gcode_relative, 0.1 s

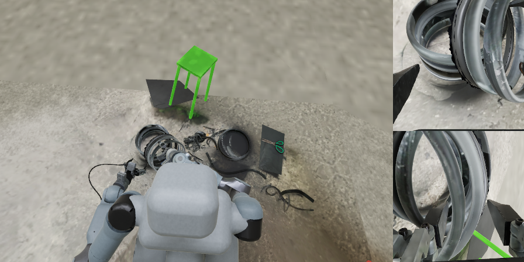R 435 239 217, 54 57 -62, 42 45 79, 47. L 303 348 238, 79 -18 -59, -25 -97 -4, 101. Camera -12 -21 1483, 41 2 -91, 8 -100 2

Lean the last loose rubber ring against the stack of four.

T1 G91 G1 X0.0 Y0.0 Z0.0 A0.0 B0.0 C0.0 S48.1
